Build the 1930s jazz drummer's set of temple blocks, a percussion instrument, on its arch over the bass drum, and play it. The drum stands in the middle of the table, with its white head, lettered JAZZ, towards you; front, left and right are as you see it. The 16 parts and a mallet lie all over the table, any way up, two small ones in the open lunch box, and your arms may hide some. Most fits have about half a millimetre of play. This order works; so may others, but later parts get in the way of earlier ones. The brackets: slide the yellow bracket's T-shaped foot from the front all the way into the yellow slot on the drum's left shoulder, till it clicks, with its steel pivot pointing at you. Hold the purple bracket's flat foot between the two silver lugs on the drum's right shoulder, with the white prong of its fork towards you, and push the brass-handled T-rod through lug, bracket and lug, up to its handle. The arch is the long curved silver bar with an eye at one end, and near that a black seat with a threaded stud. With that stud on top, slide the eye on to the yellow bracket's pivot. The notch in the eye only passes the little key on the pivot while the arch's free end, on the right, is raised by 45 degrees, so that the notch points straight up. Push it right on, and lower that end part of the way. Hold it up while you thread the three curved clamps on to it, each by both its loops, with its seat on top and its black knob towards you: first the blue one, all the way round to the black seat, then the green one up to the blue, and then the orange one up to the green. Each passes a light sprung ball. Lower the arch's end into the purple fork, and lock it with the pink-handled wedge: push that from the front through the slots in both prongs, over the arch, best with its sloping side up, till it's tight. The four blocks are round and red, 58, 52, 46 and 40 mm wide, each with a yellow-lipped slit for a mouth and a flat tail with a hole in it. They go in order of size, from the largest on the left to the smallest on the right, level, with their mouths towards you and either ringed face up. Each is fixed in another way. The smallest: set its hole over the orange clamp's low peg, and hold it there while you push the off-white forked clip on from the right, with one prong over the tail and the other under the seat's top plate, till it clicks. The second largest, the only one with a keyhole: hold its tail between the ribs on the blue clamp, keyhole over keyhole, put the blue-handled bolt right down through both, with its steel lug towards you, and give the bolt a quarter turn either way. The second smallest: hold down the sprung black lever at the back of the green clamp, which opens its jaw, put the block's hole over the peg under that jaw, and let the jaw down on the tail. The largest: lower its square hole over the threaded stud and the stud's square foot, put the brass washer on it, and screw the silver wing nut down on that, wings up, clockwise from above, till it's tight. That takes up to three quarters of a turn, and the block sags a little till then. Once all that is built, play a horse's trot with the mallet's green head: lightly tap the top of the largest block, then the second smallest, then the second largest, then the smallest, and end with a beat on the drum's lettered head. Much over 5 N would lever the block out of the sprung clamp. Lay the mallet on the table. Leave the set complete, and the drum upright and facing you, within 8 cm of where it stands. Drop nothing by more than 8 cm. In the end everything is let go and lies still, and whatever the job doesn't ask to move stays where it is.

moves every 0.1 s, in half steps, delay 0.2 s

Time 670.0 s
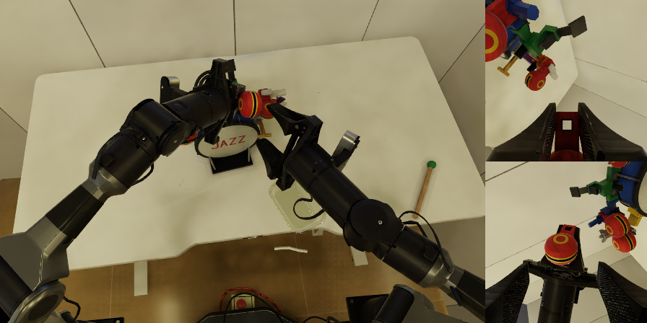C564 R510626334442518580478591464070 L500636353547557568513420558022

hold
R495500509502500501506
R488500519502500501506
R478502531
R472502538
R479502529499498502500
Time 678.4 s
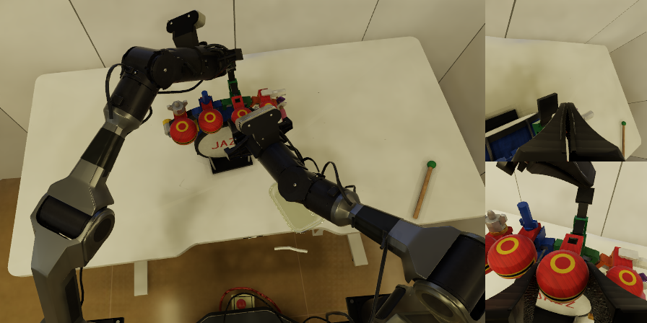C564 R498658357457535583588496547045 L495643380554561558581444484000

R501490504
R499490504
R499490504
R499490502
R499490504
R499490504
R499490502
R499490502
R499490504
R499490504
R499490504
R499490504
R499490502
R499490502
R499490504
R499490504 L498512506
R499490504 L494524513
R499490504 L493534517498500501500
R499490504 L493540519
R499490502 L491538518494500505500
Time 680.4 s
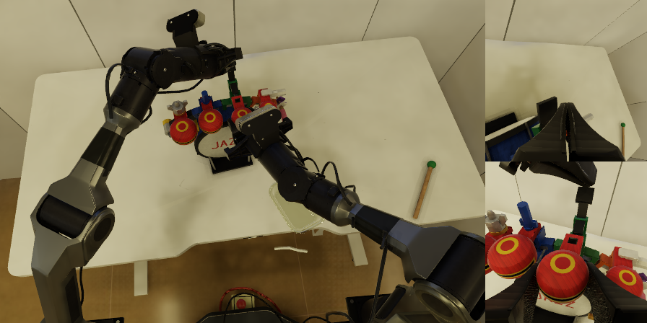C564 R498658357457535583588496547045 L495644381555560559581443483000

R499490502 L493530517494500505500
R499492502 L494524515494500505500
R499492502 L493528510494500505500
R499492502 L494536507492502506500
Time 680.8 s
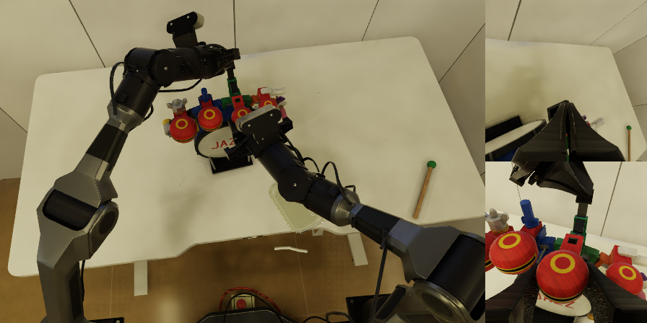C564 R498658357457534583588496547045 L494648385554561559581444483000

R499492502 L494544505490502505500
R498492501 L494550505490502505500
R498492501 L493554502490500507500
R499494502 L493558502488500507500
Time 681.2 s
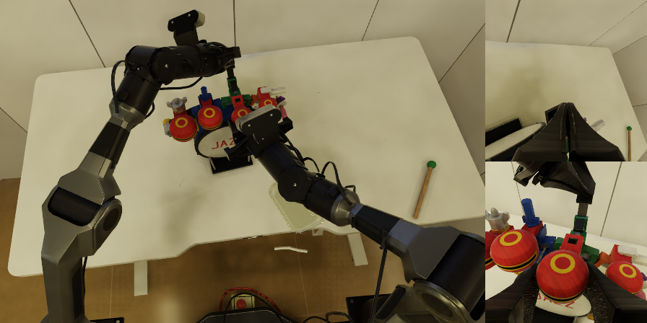C564 R498658357457534583588496547045 L494648386555560558581444483000

R499496502 L495562503488500507500
R499496502 L496566501487500509500
R498496499 L496572501485502508500
R500496500 L496568499485502508500
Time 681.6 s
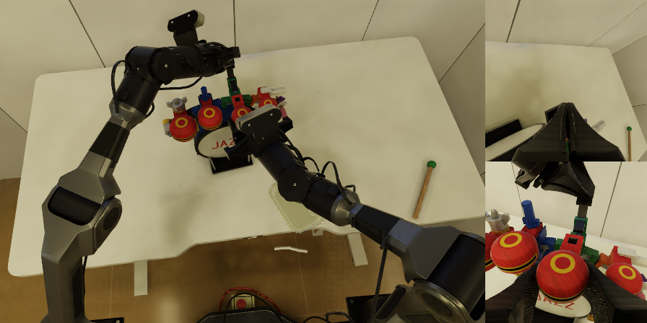C564 R498658357457534584588496547045 L494649386555560559581444483000

R499496502 L497566497485502508500
L498562493485502508500
R498496499 L498562493485502508500
R498496499 L496562493485502508500
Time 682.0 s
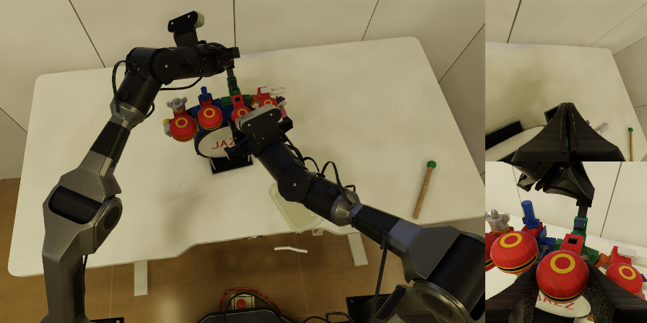C564 R498658357457534584588496547045 L494650387555560559581443482000

R498496499 L496560493485502508500
R499496502 L496560493485502508500
L496558491485502510500
L496558491485502510500
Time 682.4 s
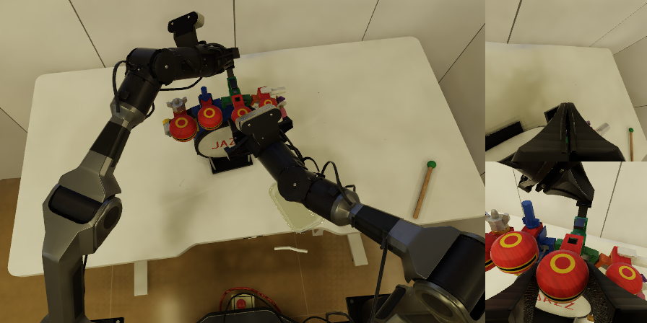C564 R498658357457534584588496547045 L494650387555560559581443482000

R498496499 L496558491485502508500
L496558493485500508500
L496558493485500510500
L496558491485502510500
L494558492485502508500
L494556492485500508500
L494558492485500510500
L496556491485502508500
L494556492485502508500
L494556492485500510500
L496556491485502510500
L495556490485502508500
L494556492485502508500
L494556492485500510500
L496556491485502510500
L496556491485502508500
L494556492485502508500
L494562492483500510500
L496568491483502510500
L496574493483502510500
L494580492482502511500
L496584493480502511500
L496586491480502511500
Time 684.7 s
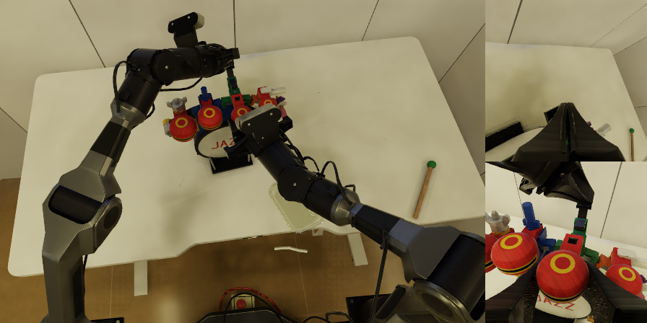C564 R498657357457534584588496547045 L494651388554559559581444482000

L497582489480502511500
L497584489480502511500
L495586488478502510500
L495584488480502511500
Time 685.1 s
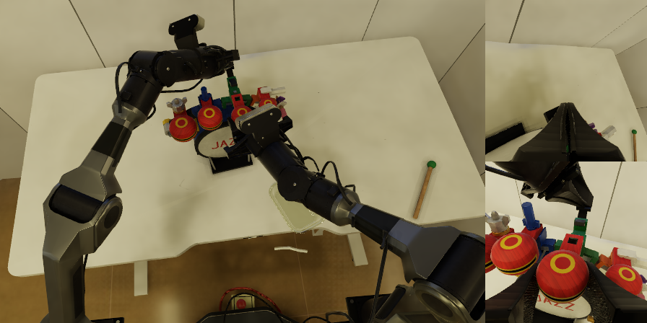C564 R498657357457534584588496547045 L494653388554560559581444483000

L495580488480504511500
L496576486480504511500
L496572486480504511500
L496570484480504511500
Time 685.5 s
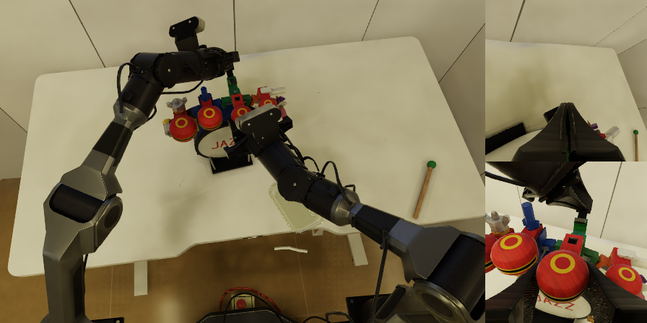C564 R498657357457534584588496547045 L494655389554560559581444483000

L496570484480504511500
L496568486480502511500
L496568486483502510500
L496566486483502510500
L496568486480502511500
L496568484480504511500
L496566484480504511500
L496566486481502509500
L496566484481502509500
R500500508496500499490 L496566484483502510500
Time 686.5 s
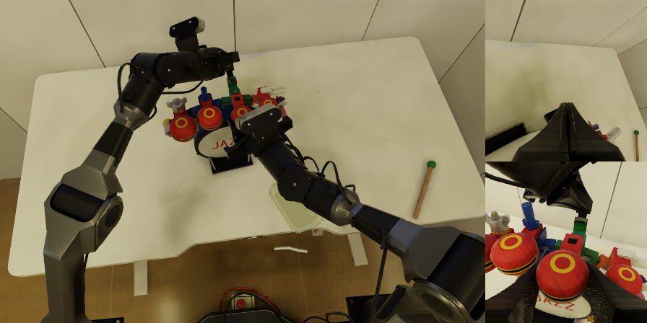C564 R498657357457534584588496547045 L494655389554560559581444483000

R498500514494498498490 L496568484480504511500
R497502512494496498490 L496568484480504511500
R497512512492496498490 L497566482480504511500
R496516513491496495490 L496566484480504511500
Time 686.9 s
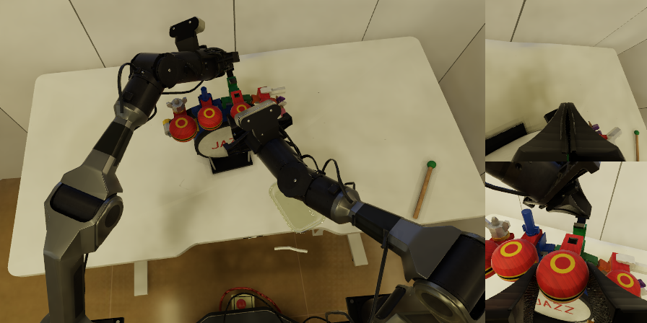C564 R498655358457533584588496547045 L493655389554560559581444483000

R497516512490496497490 L496566484480502511500
R496514513490496497490 L496566484481502509500
R496514513488496497490 L496566484481502509500
R497514512491494495490 L496566484482504511500
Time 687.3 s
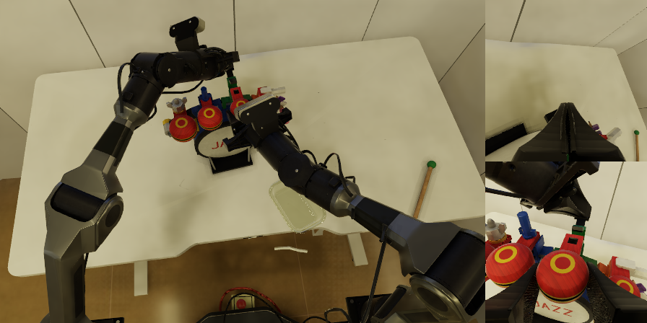C564 R497655360456536582588497548045 L493655389554560559581444483000

R496514507492496498490 L497568482480504511500
R495514503494496498490 L497568482480504511500
R496512499 L497566482480502511500
R496510499 L496566484481502509500
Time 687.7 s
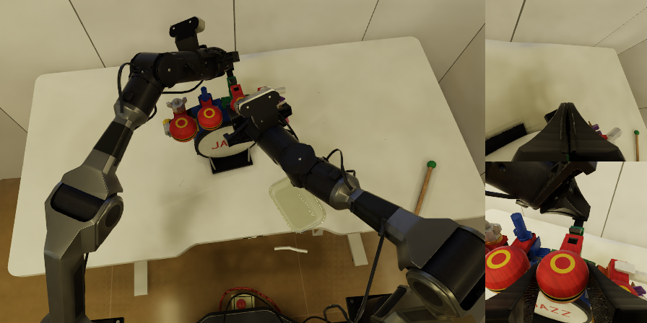C564 R497656362456539581587497548045 L493655389554560559581444483000

R496510499 L496566484481502509500
R496510499 L496566484482504511500
R496510499 L497568482480504511500
R496510499 L497568482480504511500
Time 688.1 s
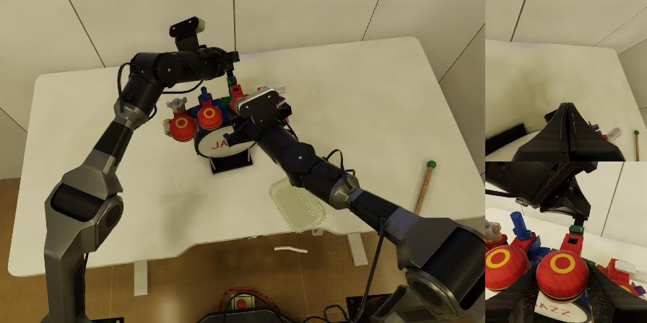C564 R497656362456539581587496549045 L493655389554560559581444483000

R496510499 L497568482480502511500
R496510499 L496566484481502509500
R496510499 L496566484481502509500
R496510499 L497568482480504511500
R496510499 L497568482480504511500
R496510499 L497568482480504511500
R496508499 L496566484481502509500
R496506499 L496566484483502510500
R498504499 L496566484480502511500
R498504499 L497568482480504511500
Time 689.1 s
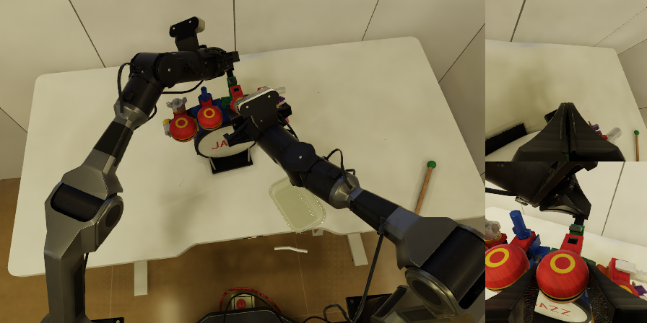C564 R497656362456540581587497549045 L493655389554560559581444483000

R498504499 L497566482480504511500
R498504499 L496566484482504511500
R498504499 L496566484481502509500
L496566484481502509500
L496566484480504511500
L497568482480504511500
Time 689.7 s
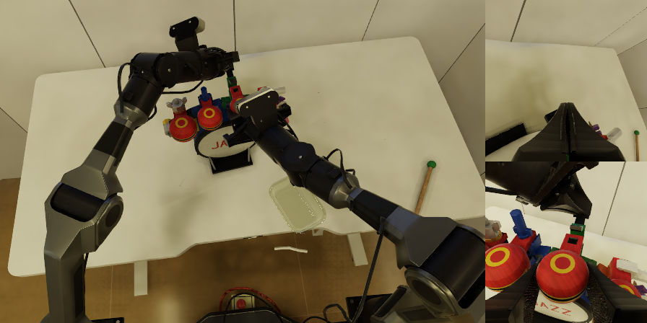C564 R497657362456540580587497549045 L493655389554560559581444483000

L497566482480504511500
R498504506 L496566484480502511500
R497504510 L496566484481502509500
R497504512 L497566482481504509500
R496504513 L496566484482504511500
R497502510 L497568482480504511500
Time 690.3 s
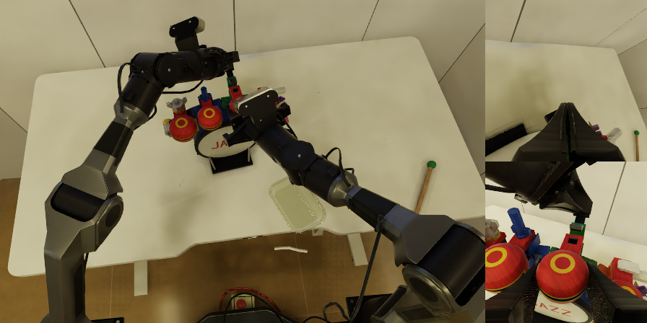C564 R497658363456541580587497549045 L493655389554560559581444483000

R499500504 L497568482480504511500
L497566482480502511500
L496566484482502511500
L496566484482502511500
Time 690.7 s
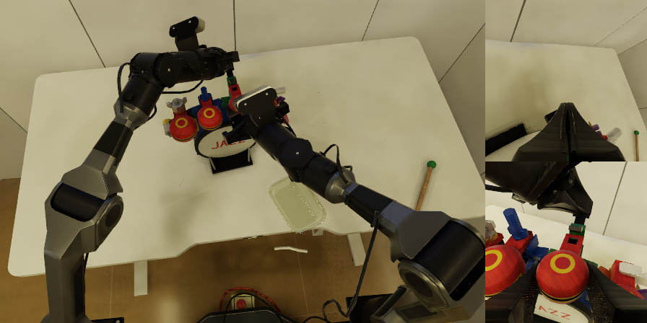C564 R496658364455541580587497550045 L493655389554560559581444483000

L497566482480504511500
L497568482480504511500
L497566482480504511500
L496566484482502511500
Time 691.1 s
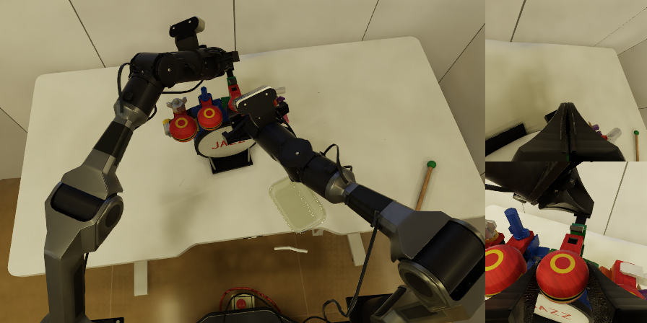C564 R496658364455541580586497550045 L493655389554560559581444483000

L496566484482502511500
L497566482480502511500
L497568482480504511500
L497568482480504511500
L497566482481504509500
L497566482480502511500
L496566484482502511500
L497566482480502511500
L497566482480504511500
L497568482480504511500
L497566482482504511500
L497566482482502511500
L496566484482502511500
L497566482480504511500
L497568480480504511500
L497566482480504511500
R502502501 L496566484482502511500
R504502501499500502490 L497566482482502511500
R504504501 L496566484482502511500
R504508501 L497568482480504511500
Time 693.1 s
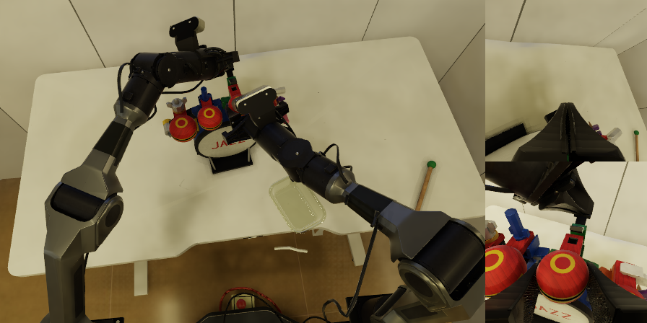C564 R496658364455540580586497550045 L493655389554560559581444484000

R502514499 L497568480480504511500
R503518497 L497566482480504511500
R503520497 L497566482480504511500
R503518497 L497566482480504511500
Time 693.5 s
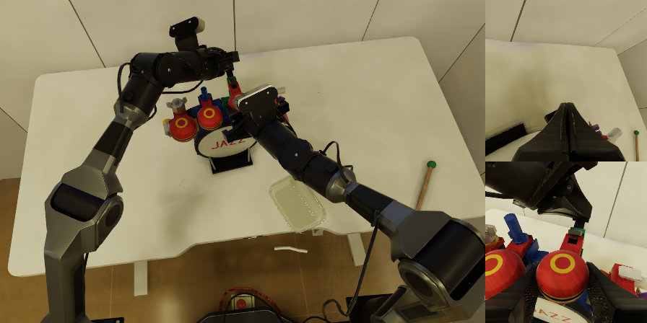C564 R496657365454539580587498550045 L493655389554560559581444484000

R503516497 L496566484482502511500
R505518497 L496566484482502511500
R505518497 L497566482482504511500
R505518497 L497566482480504511500
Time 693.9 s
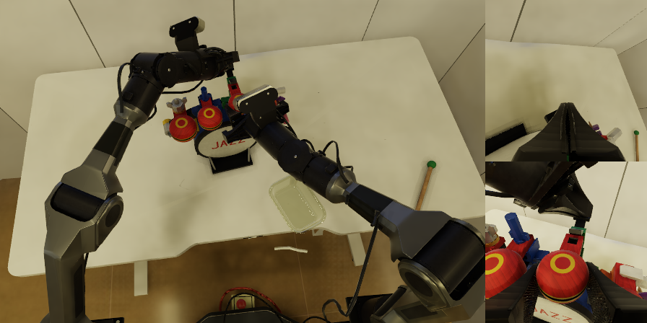C564 R496657365454539580586499550045 L493655389554560559581444484000

R505516497 L497568482480504511500
R504516499 L497566482480504511500
R504516499 L497566482482502511500
R505516497 L496566484482502511500
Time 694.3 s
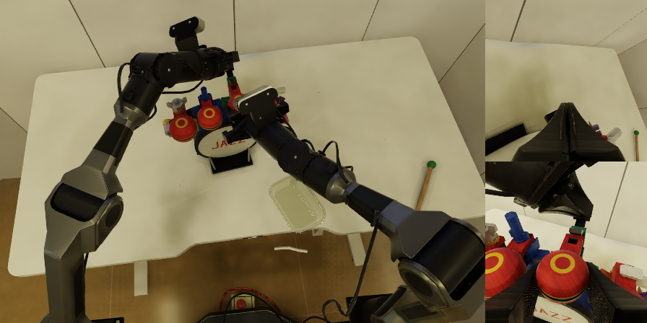C564 R496658365454539580586498550045 L493655389554560559581444483000

R503516497 L496566484480504511500
R503516497 L497566480480504511500
R503516497 L497566482480504511500
R503516497 L497566482482502511500
R503516497 L497566482482502511500
R502514499 L497566482480504511500
R502510501 L497566480480504511500
R502506501 L497566482480504511500
R502506501 L497564482482502511500
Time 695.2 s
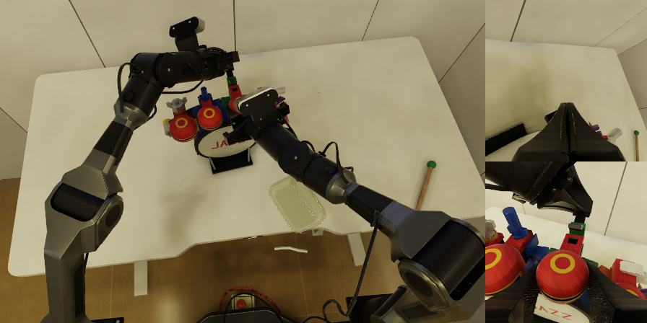C564 R497659364455540580587499550045 L493655389554560559581444484000

R500506500 L497566482482502511500
R502504501 L497566482480502511500
R502504501 L497566480480504511500
R500506500 L497566480480504511500
R500504500 L497566482482504511500
R502504501 L497564482482502511500
R502508501 L497566482482504511500
R500510500 L497566482480504511500
R500510500 L497566480480504511500
R500512500 L497566482480504511500
R502512501 L497566482482502511500
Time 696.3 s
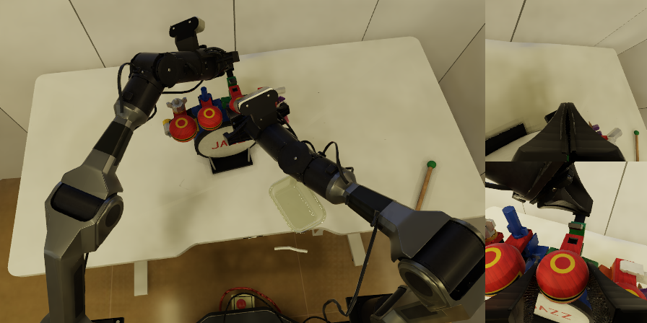C564 R497659364454540580586499550045 L493655389554560559581444484000

R502512501 L497564482482504511500
R502512501 L497566482480504511500
R502512501 L497566480480504511500
R502512501 L497564482482502511500
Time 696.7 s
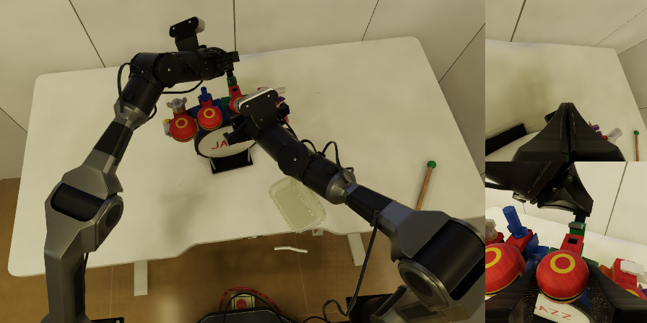C564 R497659364454539580586499550045 L493655389554560559581444484000

R502512501 L497564482482502511500
R502512501 L497566482480504511500
R502512501 L497566480480504511500
R502512501 L497566482480504511500
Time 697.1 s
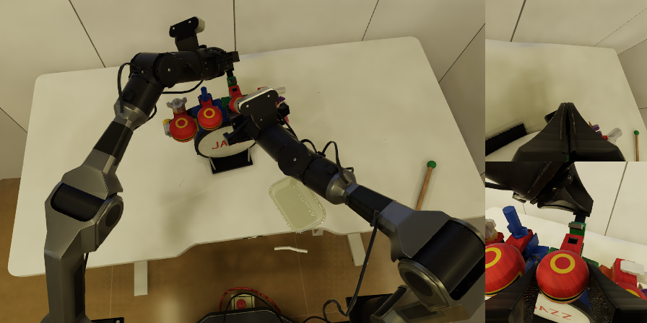C564 R497659364454539580586499550045 L493655389554560559581444484000

R502510501 L497566482482502511500
R500508500 L497564482482502511500
R500506500 L497566482480504511500
R500506500 L497566480480504511500
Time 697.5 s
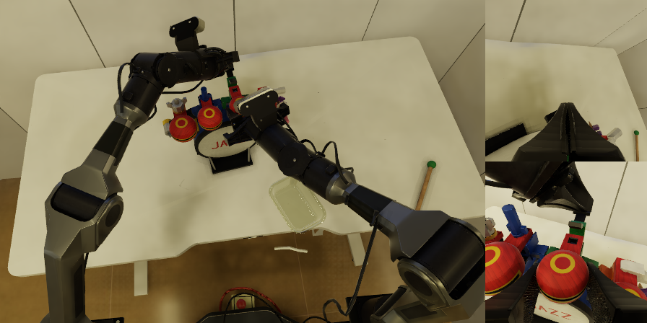C564 R497659364454540580586498550045 L493655389554560559581444484000

R500508500 L497566482480504511500
R500506500 L497566482482502511500
R500506500 L497564482482504511500
R500508500 L497566482480504511500
R500506500 L497566480480504511500
R500506500 L497564482482502511500
R500508500 L497566482482504511500
R500508500 L497566482480504511500
R500506500 L497566482480504511500
R500508500 L497566482482504511500
R500508500 L497564482482502511500
R500506500 L497566482482504511500
R500506500 L497554482483504510500
R500508500 L497544480485502508500
R500506500 L497532482488502507500
R500506500 L497522482490502505500
R500508500 L497516482490502505500
R500506500 L497512482490502505500
R500506500 L499508483491502504500
R500506500 L498502485493502504500
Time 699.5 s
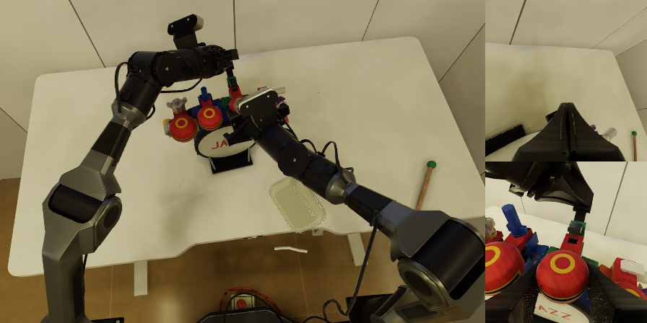C564 R497659364454540580586498550045 L493652389554559560581443482000

R501506498 L498498485494500505500
R501506498 L499494483495500503500
R501506498 L500492477493500504500
R501504496 L502486471494502505500
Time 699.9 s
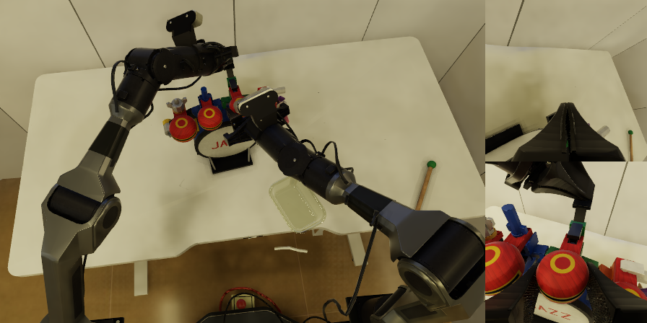C564 R497659364454540580586498551045 L493650388555558560580443483000

R501504496 L507486462495502503500
R501504498 L510488459
R501504498 L510494465
R501504498 L507490475
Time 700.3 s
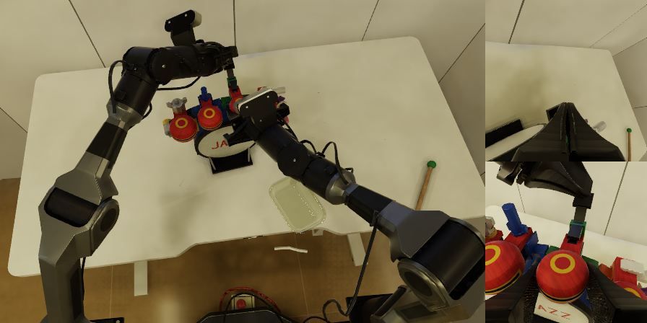C564 R497660364455540580586497550045 L493648384554560558581443483000

R501504498 L506486481
R501504498 L505482483
R501504498 L506482481
R501504498 L506480479
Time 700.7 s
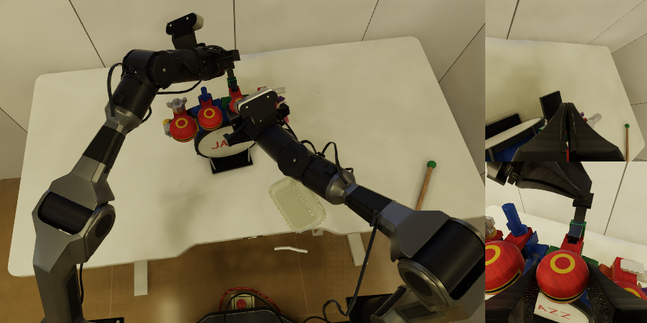C564 R497660364455540580586497550045 L494647382554560558581443483000

R501504498 L504480478
R501504498 L504482480
R501504498 L503486484
R501504498 L504490487
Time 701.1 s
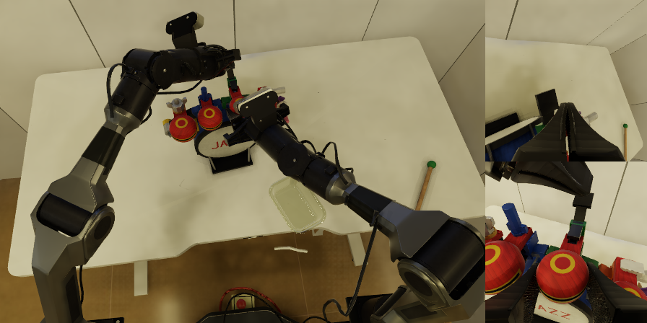C564 R497660364455540580586497550045 L495645381554560559581443484000

R501504498 L504492487
R501504498 L504492487
L502494486
L502494486
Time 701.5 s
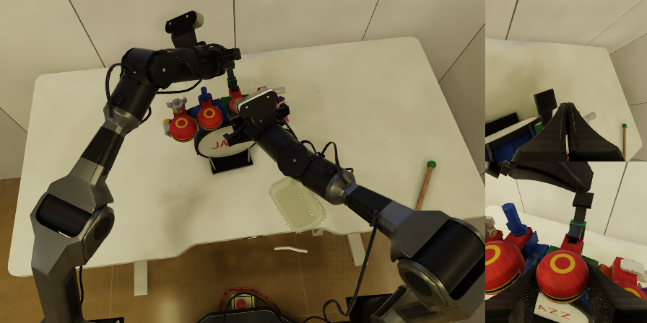C564 R497660364455540580586497550045 L495644381554560559581443483000

L502494486
L504496487
L501496488
L503498490
L501500490
L502500492
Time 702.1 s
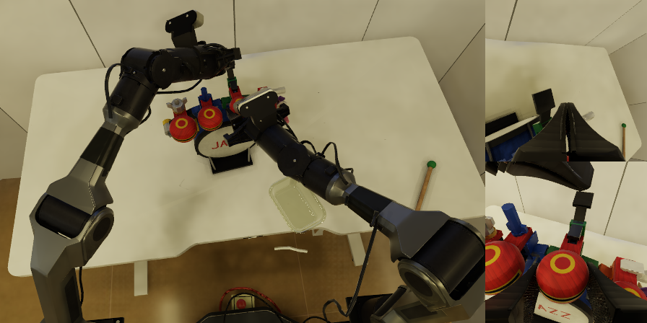C564 R497660364455540580586497550045 L495644381554560559581443483000

L502498492
L502498492
L502498492
L502498492
L502498492
L502498494
L501496496
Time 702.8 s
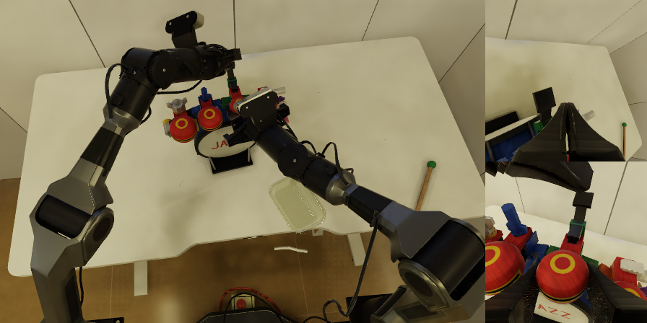C564 R497660364455540580586497550045 L495644380554561558581444484000

L499496498
hold
hold
hold
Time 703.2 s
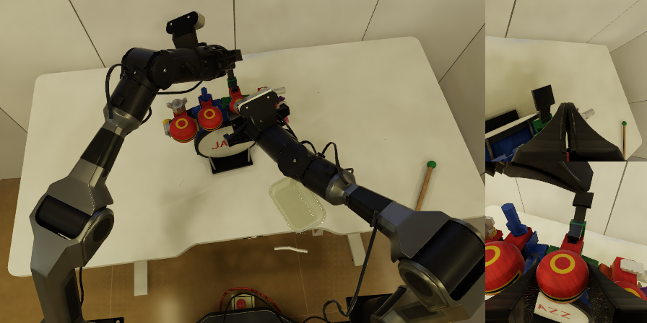C564 R497660364455540580586497550045 L495644380554561558581444483000

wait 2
R501496498
R501494496
R501492496500500500514
R501490496502500501511
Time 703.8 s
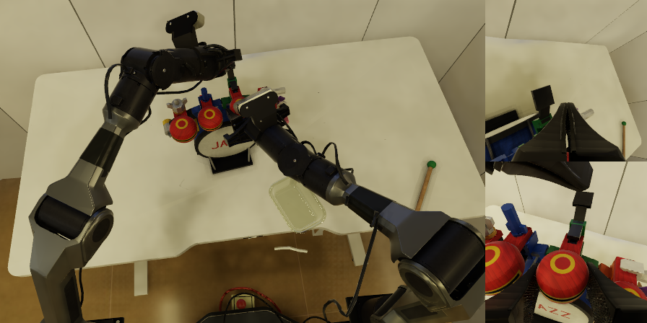C564 R497660364455540580586497550045 L495644380554561558581444483000

R501490498502500501508
R498476501
R494470505508500502500
R494470505508498500500
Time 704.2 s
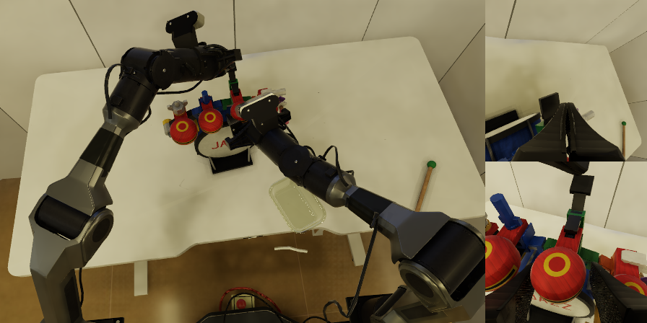C564 R498663363456543579587499549055 L495644380554561558581444483000

R494470505508498500500
R494468505508498500500
R494468505508498500500
R494468505510498501500
